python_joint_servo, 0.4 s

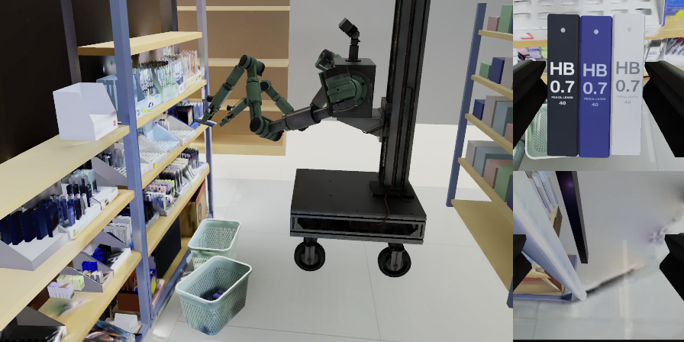R joints 121 -82 -66 -103 13 88 -6, 734 -416 558, 74 3 -67, 4 -100 0, 75. L joints 18 108 -64 -80 -5 117 -47, 699 81 699, 57 -6 -82, -10 -99 0, 58. Torso joints 226. Base. Camera 195 2068 1194, 13 -93 -34, -99 -13 0
right.servo_j([2.107, -1.436, -1.143, -1.793, 0.220, 1.532, -0.100])
right.gripper.move(0.075)
left.servo_j([0.308, 1.893, -1.113, -1.395, -0.092, 2.038, -0.822])
left.gripper.move(0.058)
torso.move(0.226)
base.move(0.000, 0.000, 0.000)

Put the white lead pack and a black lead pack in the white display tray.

left.servo_j([0.276, 1.893, -1.126, -1.270, -0.091, 1.948, -0.811])
left.gripper.move(0.053)
